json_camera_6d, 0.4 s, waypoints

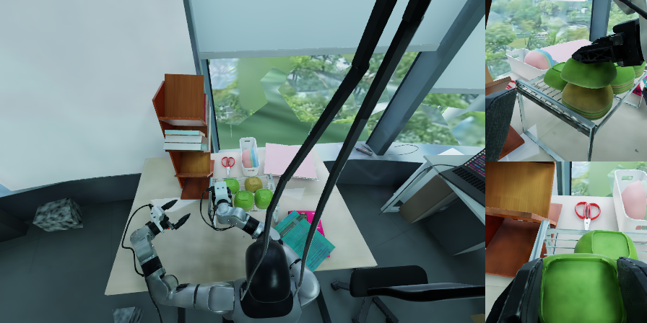R -98 125 915, -16 -45 88, 98 -14 11, 48. L -242 186 812, 70 -53 48, 71 51 -48, 84. Camera 1021, -1 -67 -74
{"right": {"position": [-0.098, 0.125, 0.915], "rotation": [-0.075, -0.882, -0.466, 0.984, -0.141, 0.110], "gripper": 0.048}, "left": {"position": [-0.242, 0.186, 0.812], "rotation": [-0.012, -0.678, -0.735, 0.713, 0.509, -0.482], "gripper": 0.084}}

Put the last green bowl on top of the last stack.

{"right": {"position": [-0.098, 0.138, 0.930], "rotation": [-0.073, -0.883, -0.464, 0.985, -0.138, 0.106], "gripper": 0.004}, "left": {"position": [-0.242, 0.186, 0.812], "rotation": [-0.012, -0.678, -0.735, 0.713, 0.509, -0.482], "gripper": 0.084}}
